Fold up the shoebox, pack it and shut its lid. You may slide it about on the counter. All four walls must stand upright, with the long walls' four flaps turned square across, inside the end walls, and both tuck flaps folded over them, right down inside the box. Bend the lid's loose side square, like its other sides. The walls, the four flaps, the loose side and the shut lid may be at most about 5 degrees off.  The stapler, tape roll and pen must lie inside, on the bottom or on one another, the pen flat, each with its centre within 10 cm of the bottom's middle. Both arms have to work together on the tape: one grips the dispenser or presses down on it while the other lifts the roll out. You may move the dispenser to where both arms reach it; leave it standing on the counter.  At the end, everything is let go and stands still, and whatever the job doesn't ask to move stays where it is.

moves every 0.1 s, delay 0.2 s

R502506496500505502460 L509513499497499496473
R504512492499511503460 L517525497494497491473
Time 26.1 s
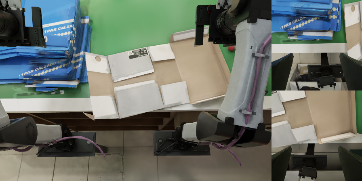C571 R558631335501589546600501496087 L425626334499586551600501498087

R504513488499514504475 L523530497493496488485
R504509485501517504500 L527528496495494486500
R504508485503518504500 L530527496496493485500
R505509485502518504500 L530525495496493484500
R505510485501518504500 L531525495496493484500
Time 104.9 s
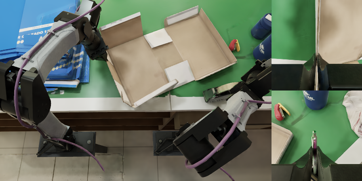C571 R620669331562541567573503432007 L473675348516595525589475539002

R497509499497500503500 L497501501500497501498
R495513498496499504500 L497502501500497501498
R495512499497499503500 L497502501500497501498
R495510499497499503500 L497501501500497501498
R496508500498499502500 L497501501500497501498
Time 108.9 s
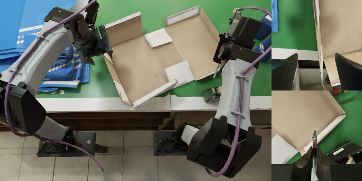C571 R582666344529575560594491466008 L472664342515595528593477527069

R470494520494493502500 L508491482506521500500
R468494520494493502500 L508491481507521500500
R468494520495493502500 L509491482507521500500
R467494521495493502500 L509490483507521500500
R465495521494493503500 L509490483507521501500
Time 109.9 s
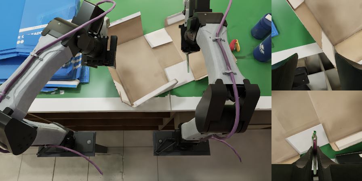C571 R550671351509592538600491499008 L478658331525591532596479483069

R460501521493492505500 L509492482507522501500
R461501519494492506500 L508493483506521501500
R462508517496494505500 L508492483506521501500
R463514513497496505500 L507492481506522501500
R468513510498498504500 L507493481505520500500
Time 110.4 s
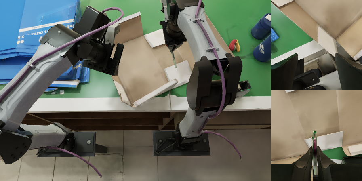C571 R535675355502597525599494514008 L482655325531589533590483461069

R471519509500500504500 L506493481505520500500
R472523508503501504500 L506493480505521501500
R475526502501502503500 L506494480505520501500
R479532494497502502500 L506494480505521501500
R482531496498503501500 L506494480505520501500
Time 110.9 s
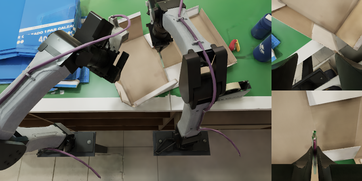C571 R523682358498597525598497519008 L485652319537587532580488441069

R485528497498503501500 L505494481505519501500
R489521497498503501500 L503496484503515501500
R492518498499503501500 L503496484503516501500
R494516500 L504496484504517501500
R495516499 L505495483504517500500
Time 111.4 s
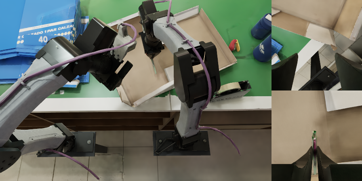C571 R517692356497597524598498519008 L487650314541586530568493427069

R496515499 L504495484504515500500
R497514499 L503497486502513501500
R498514500 L502498488501511501500
R498514500 L501498490501509500500
R498514500 L502497491502508499500
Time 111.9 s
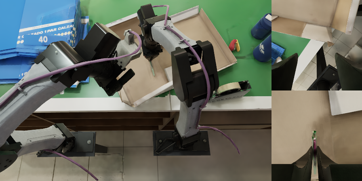C571 R516697356497597524598499518008 L488649310544585528557498418069

R498511500 L502497492501507499500
R498508500 L501498492501506499500
R498505500 L501499493500506499500
R498505501 L501499493500505499500
R499504500 L501499494500504500500
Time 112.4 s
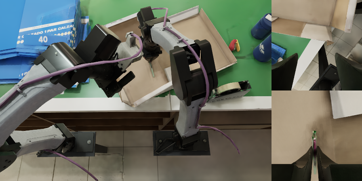C571 R516699356497597524598499518008 L489648309544585527554499416069

R499502500 L500500496
L500501498
hold
hold
R500500501500499500519
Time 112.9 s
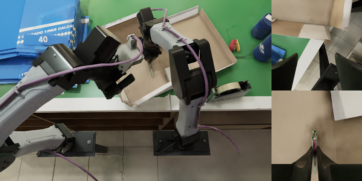C571 R516700356497597523599499517008 L489648308546585526550499414069

R500500500500499500519
R502485499500499500513
R504470498
R503467502
R508458508506504502537
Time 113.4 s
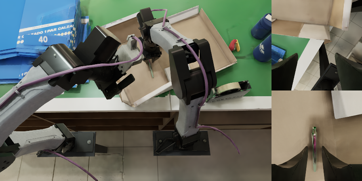C571 R516701353498598520599498517025 L489648308546585526550499414069

R517452503507508503537
R519453502507509503520
R525455501507512503500
R529460495505514503500
R534462492505516503500
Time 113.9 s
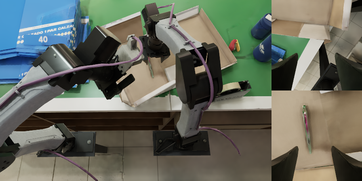C571 R521692350500599517599498512062 L489648308546585526550499414069

R525469495505512502500
R525472489504511502500
R528475484501512502500
R534472480501515502500
R526476487503512502500
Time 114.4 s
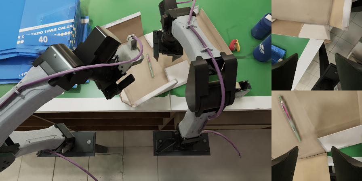C571 R532683347502598517600499495062 L489648308546585526550499414069

R525476486503511502500
R529476482501512502500
R534473479501514502500
R525477486503511502500
R524477487504511502500
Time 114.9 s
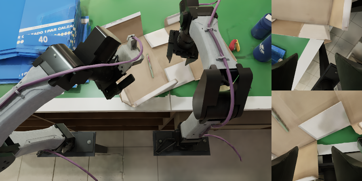C571 R545676341503599514598500478062 L489648308546585526550499414069

R528476484503513502500
R533474482502515502500
R532475484504515501500 L515501499501502496500
R530478488505514500500 L530502497502504493500
R529478489505515500500 L541504496503505491500
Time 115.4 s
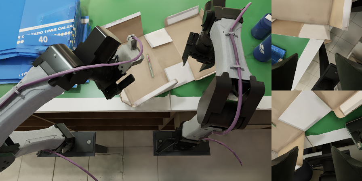C571 R557671334504600509592500460062 L489648307546585526550499413069

R520481493505511500500 L529505496500502494500
R520483494505511500500 L529506496500502494500
R522484492505512500500 L535505497501502492500
R527485489505515500500 L542505496502504491500
R520485492505511499500 L528507497500501495500
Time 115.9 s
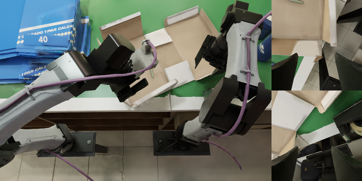C571 R568670330504600507583500445062 L503648306557578526542499409069

R519486492504511499500 L528507497500501494500
R521486490504512499500 L534505497501502492500
R526487488503515499500 L541506496501504491500
R520487492504512499500 L528508497500502495500
R520488492503512499500 L528508497500502495500
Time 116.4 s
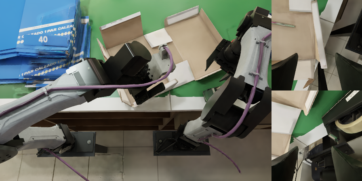C571 R577670325504600505573501432062 L518648304568569525536498407069

R523489491503513499500 L534506497501503493500
R528490489502515499500 L542506496502504491500
R521491493502511499500 L528508496500502495500
R520493493501511499500 L528509496500502495500
R522494492501513500500 L534506497501503492500
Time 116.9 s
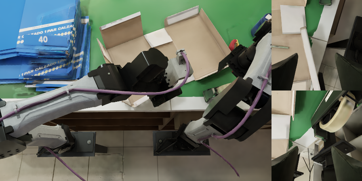C571 R586669321505600504560501420062 L532650303577560522529499404069

R527494489500516500500 L542507496502504491500
R520494493501512499500 L526510497500503496500
R515497495501512499500 L526513498500503496500
R514500496500515499500 L533512500501503494500
R514502496499516500500 L533514498500503495500
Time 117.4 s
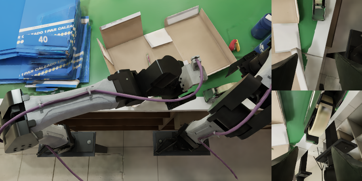C571 R593670317503600502546500411062 L545652302583552520524500403069

R511507497499518500500 L531525499499502498500
R508511499500520499500 L532523503
R505510499499518500500 L527518504
R501507496498513501500 L527520505
R502502496499508500500 L532515507500500496500
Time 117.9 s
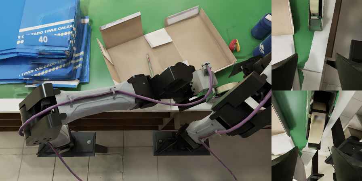C571 R597673317503600501528500404062 L556662302585549518521500402069

R502501495499505499500 L530511507500500496500
R502500495499503499500 L528511506500499496500
R502499495 L526507506500499496500
R503499495 L526504506500499495500
R502499496 L523503506500499496500
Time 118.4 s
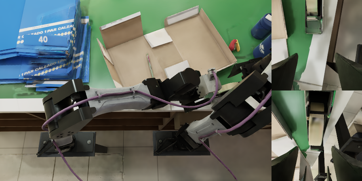C571 R596675317502600500521499402062 L564674303585551517520500402069

R501499497 L520501506500499496500
R501498498 L519498505500499496500
R501498499 L518496505500499495500
R500498500 L517496505500499495500
R500498500 L516497505500499496500
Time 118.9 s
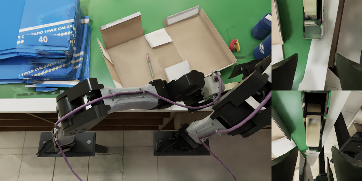C571 R597675316502600498520498402062 L569679304585551517520499402069

R500498500 L516497505500499496500
R500498500 L516496504500499496500
R500498500 L514493504500499496500
R500498500 L512491504500499495500
R500498500 L511490504501499495500
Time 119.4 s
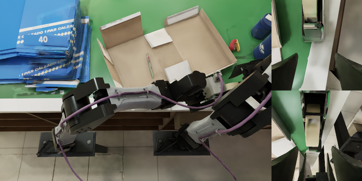C571 R597675316502600498519498402062 L571682305585551517520499402069

L511491503500499496500
L509493503500499497500
L509493503500499497500
L507494503500499497500
L505495502
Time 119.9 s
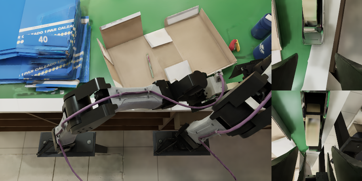C571 R597675316503600499519498402062 L573681305585549517520499402069

L503498501
L502499501
hold
hold
hold
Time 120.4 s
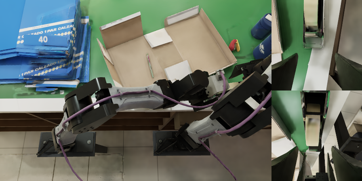C571 R597675316503600499519498402062 L574680306586547518521499402069

hold
R500507501 L506503502
R500514502500502500500 L512507505500502500500
R499520502 L516511506
R498522502500503501500 L515513507500503501500
R498522502500503502500 L515513507500504501500
R498523502499504502500 L515512506500505501500
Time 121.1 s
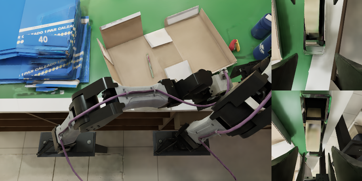C571 R598679316504600500519499402062 L579681307587546518520499402069

R497517502499503502500 L508509503500504501460
R497512501499502503500 L501507503501503502460
R498509501499501503500 L497504501500503502463
R498508501 L498504499500503502472
R498508502 L498504499500503502472
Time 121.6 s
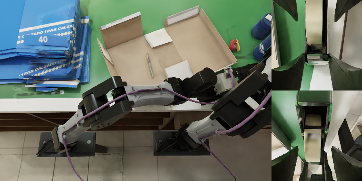C571 R598683316504600500516499401062 L584684309587546517519499402043

R498508502 L498504499500503502472
R498508501 L498504498500503501490
R498506500 L498504497500503501490
R499504500499501501460 L498504497499503501490
R499501501500500500460 L499504497499503501490
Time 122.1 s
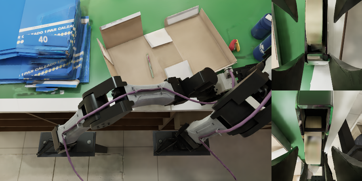C571 R598685316503600499516499401062 L584684309587546516519499402043

R500500501500500500466 L499504497
R500500500500500500486 L499504497
R500500500500500500486 L499504497
R500500500500500500486 L499504497
L499503498
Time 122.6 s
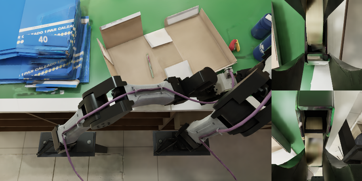C571 R598685317503600499515498401025 L584684309587546515517500402043

L499503498
L499503498
L499503498
R500492500 L499503498
R500484500 L499503498
R501477501 L499503498
R504471503 L499503500
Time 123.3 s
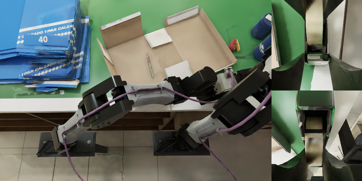C571 R597685316502600498515498401025 L584684309588546514516499401043

R508465506503500496490 L499503501
R509462506503500496490 L499503501
R512461507504500496490 L499503501
R512464506503500496490 L499503501
R511469506503500496490 L499503501
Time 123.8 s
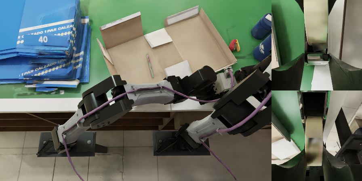C571 R596676315500600496515496401025 L584684309588546513515499401043

R509478504502499497490 L499503501
R509481503502499497490 L499503501
R508482503502499497490 L499503501
R508481503503499497490 L499503501
R508482502503499496490 L499503501
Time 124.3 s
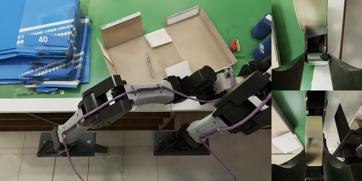C571 R598667317501600497514497401025 L584684309588546513515499401043

R508483502503499497490 L499503501
R507483502502499497490 L499503501
R507483502502499497490 L499503501
R506486502502498497490 L499503501
R505489501502498497490 L499503501
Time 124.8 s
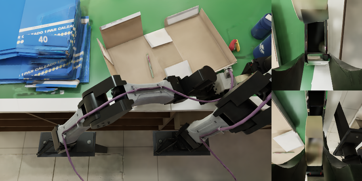C571 R600663317502600498514498401025 L584684309588546513515499401043

R504491501502498497490 L499503501
R504491501502499498490 L499503501
R504491501502499498490 L499503501
R504491501502499497490 L499503501
R504493501502499498490 L499503501
R502495500 L499503501
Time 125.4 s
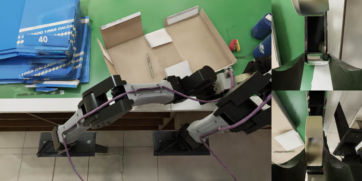C571 R600662317503600499514498401025 L584684309588546513515499401043

R501496500 L499503501
L499503501
L499503501
L499503501
R493500505504495503490 L499503501500498501527
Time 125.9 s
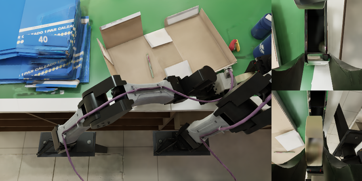C571 R601660317504600500515499401025 L584684309588546513515499401043

R486501509507491506490 L499503501500498501527
R481502511509488509490 L492488500501498500522
R478503511509487510490 L486463502503499497500
R480504509507489509490 L486452503504499495500
R479505508507489509490 L487430504505499492500
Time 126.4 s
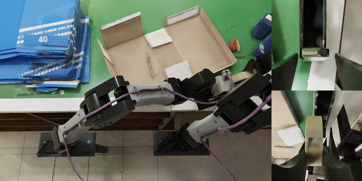C571 R599660320499600506521506403025 L581691307584552511516496401069

R478505509507488509490 L487417506506499490500
R481505507505491508490 L491428507506499490500
R482505507505491507490 L490433507506499490500
R481506507505491508490 L485439505505499492500
R479507508506489509490 L479435504505499494500
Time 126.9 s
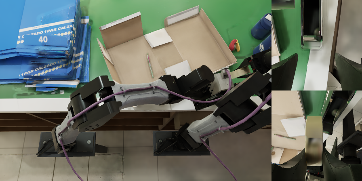C571 R594660323490598514532517407025 L576679305584553511516496401069

R478507509507489510490 L479424505505499492500
R482507506505491508490 L486431508506499490500
R486507504503494506490 L493443510506500489500
R485507505503493507490 L487447509505500491500
R481508507504491509490 L479442507505500493500
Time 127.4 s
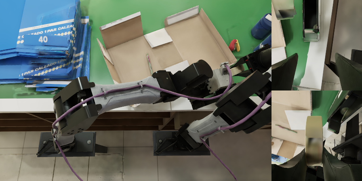C571 R589659325481596520539526412025 L570667304584553511516496401069

R479508509505489510490 L475431505505500492500
R474510511506488512490 L469428505506499492500
R471511512506488512490 L463435505505499495500
R471511511506489512490 L464445506505499497500
R466511512506489512490 L462457507504498499500
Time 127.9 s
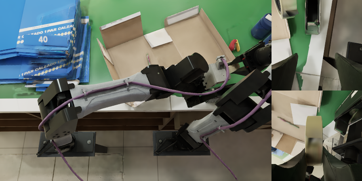C571 R584659328473593524546535419025 L561658303582556512518495402069

R462512514506489511490 L459464506504498500500
R456511515506489512490 L455467506504497501500
R467507510505493509490 L467469507505498498500
R464505509505494509490 L468471508505498499500
R460505511506493509490 L461476507505498502500
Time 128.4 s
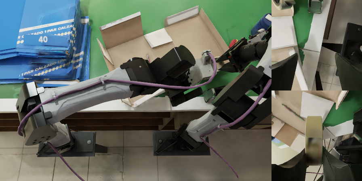C571 R572662333460588526553545428025 L545653302575565512522493403069

R450504513507492510490 L454478507505497503500
R461500509506495508490 L467474508506498499500
R460499507505496509490 L467474508506498499500
R458500509505495509490 L461478508505498502500
R450502511505493511490 L454480508505498503500
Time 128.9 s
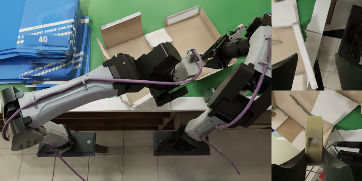C571 R560665338451583527557554438025 L532652302567573512527492404069

R460500506503496510490 L467477508507499499500
R461500505503496510490 L467479507507499500500
R458500507504495510490 L461482506505499503500
R450501509505493511490 L453484506504498505500
R460499503502495510490 L468482508506499500500
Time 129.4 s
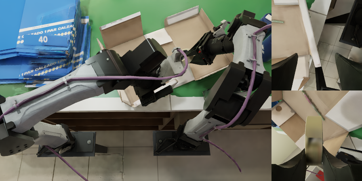C571 R546667343443577528558562448025 L518652301557581512531492405069

R462500501502496510490 L468482506507500499514
R461502504503495510490 L462485505506500501514
R453504504503493511490 L453486504505499502508
R463502499500495510490 L467485506507501499500
R466507495499494511490 L467486504507501499500
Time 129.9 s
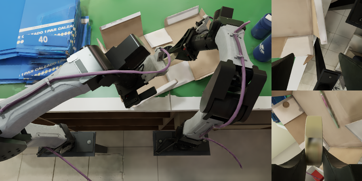C571 R532668348435570529559571460025 L502652301547587511536492407083

R466512495501493511490 L462488503506501501500
R460517494502490512490 L454489502505500503500
R468515490498493511490 L468488504506502500500
R468519488498491512490 L468489504506502500500
R465524488500489513490 L463491503505502502500
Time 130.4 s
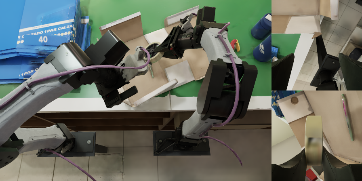C571 R519670350427562529556579474025 L488651301540591511540494409083

R465524486500489512490 L465491501505502501500
R466525482498488512490 L480490502507504498500
R470521484500489512490 L491491502507504497500
R472521485500489512490 L495492502506504497500
R480516483497491509490 L495492502506503497500
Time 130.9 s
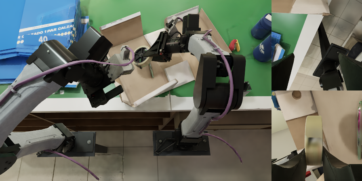C571 R509677350418552524551585488025 L477651301535593511542495409083

R484515484495494507490 L495492502506503497500
R486514486496496505490 L495492502505502497500
R486516485495497504490 L496493501505502497500
R488515484493498504490 L498496501503501498500
R491515485493499503490
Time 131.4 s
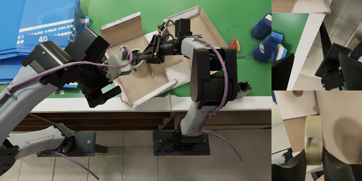C571 R503682349413546520546589496025 L476649301536592513540497408083

R492515486493499503490
R492516485493498503490
R491517485493498503490
R492514485493498503490
R493511485493499503490
